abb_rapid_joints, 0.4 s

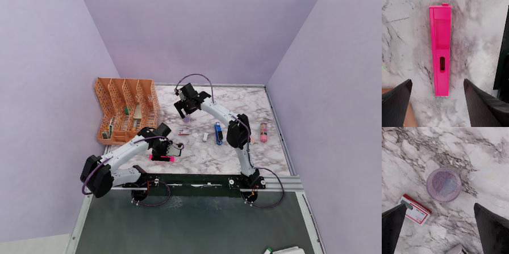R joints 42 127 118 -47 0 2, 402 52 123, 42 36 -83, 63 -77 -2, 84. L joints -38 65 43 -59 11 58, 139 193 67, 0 -25 -97, -99 10 -2, 63. Camera -180 34 939, 50 -1 -86, 1 -100 2
T_ROB_R: MoveAbsJ [41.8,126.5,118.0,-47.1,0.4,2.5], vmax, fine, tool0;
T_ROB_R: g_MoveTo 83.8;
T_ROB_L: MoveAbsJ [-38.1,64.8,43.2,-59.3,11.3,57.8], vmax, fine, tool0;
T_ROB_L: g_MoveTo 63.3;

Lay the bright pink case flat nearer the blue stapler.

T_ROB_R: MoveAbsJ [41.9,129.5,118.1,-45.5,1.8,2.8], vmax, fine, tool0;
T_ROB_L: MoveAbsJ [-38.3,64.8,43.2,-59.3,11.3,57.8], vmax, fine, tool0;
T_ROB_L: g_MoveTo 62.1;
